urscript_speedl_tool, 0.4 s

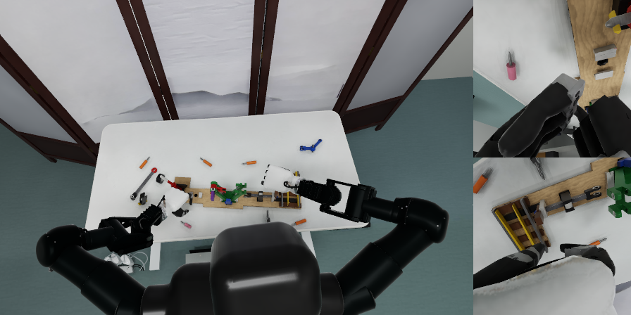R 130 956 392, 3 99 16, -92 -3 38, 18, tips -18 142 184, -14 178 189, -25 143 149, -46 148 144, -68 151 138. L -191 1078 345, 51 85 -13, 34 -6 94, 21, tips 44 120 189, 45 182 194, 49 130 149, 69 135 140, 89 138 130. Camera 1143, 0 88 47, 100 0 0

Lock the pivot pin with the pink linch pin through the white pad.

speedl(in_tool([-0.065, -0.101, -0.011, 0.02, 0.04, 0.17]), a=5) # right
rq_move(189) # right
set_thumb([0.000, 0.000, 0.000]) # right
set_index([0.000, 0.000, 0.000]) # right
set_middle([0.000, 0.000, 0.000]) # right
set_ring([0.000, 0.000, 0.000]) # right
set_little([0.000, 0.000, 0.000]) # right
speedl(in_tool([0.025, -0.047, -0.003, 0.12, 0.32, 0.12]), a=5) # left
rq_move(181) # left
set_thumb([0.000, 0.000, 0.000]) # left
set_index([0.000, 0.000, 0.000]) # left
set_middle([0.000, 0.000, 0.000]) # left
set_ring([0.000, 0.000, 0.000]) # left
set_little([0.000, 0.000, 0.000]) # left
